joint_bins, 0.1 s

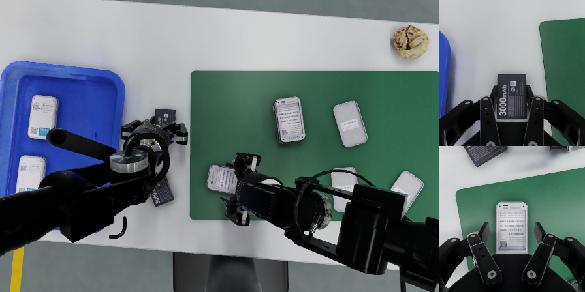R joints 49 -1 -11 69 -127 27 3, 235 16 44, 6 42 -91, 99 -14 0, 74. L joints -55 7 23 -64 -127 -3 -35, 366 171 21, 42 -2 -91, -4 -100 0, 47. Camera 307 31 695, 1 1 -100, 4 -100 -1

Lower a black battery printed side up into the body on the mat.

128 128 128 128 128 128 128 217 126 129 130 126 126 127 128 118
